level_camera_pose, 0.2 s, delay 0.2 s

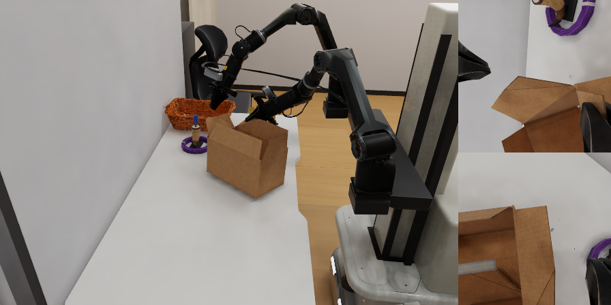R -58 533 1294, -45 82 -35, -63 -1 78, 0. L 72 583 1281, -85 51 11, 52 85 3, 3. Camera 758, 0 49 87, 100 0 0
R486633573455582465437499578000 L518646570415551511552585503003

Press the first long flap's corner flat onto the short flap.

R502631549463588469436500577000 L518646570415551511552585503000
